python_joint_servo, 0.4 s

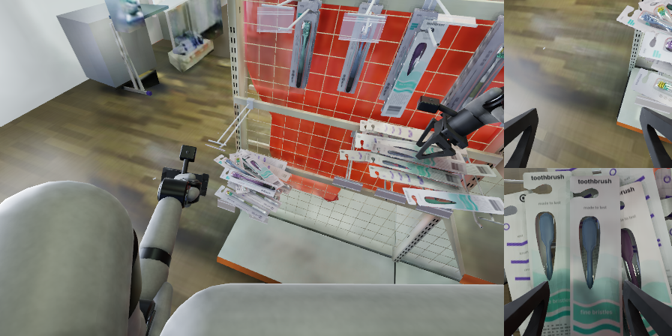R joints -29 53 -10 -79 -4 22 -85, 563 -391 860, 13 43 -89, 88 -47 -10, 62. L joints 5 14 -1 -98 0 41 0, 598 272 695, 75 12 -66, -3 -98 -21, 89. Torso joints 707. Base. Camera 62 60 1305, 69 0 -72, 1 -100 0
right.servo_j([-0.499, 0.918, -0.173, -1.372, -0.065, 0.376, -1.478])
right.gripper.move(0.062)
left.servo_j([0.082, 0.248, -0.014, -1.702, 0.002, 0.709, 0.001])
left.gripper.move(0.089)
torso.move(0.707)
base.move(0.000, 0.000, 0.000)

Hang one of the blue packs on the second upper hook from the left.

right.servo_j([-0.491, 0.917, -0.162, -1.355, -0.063, 0.325, -1.432])
right.gripper.move(0.063)
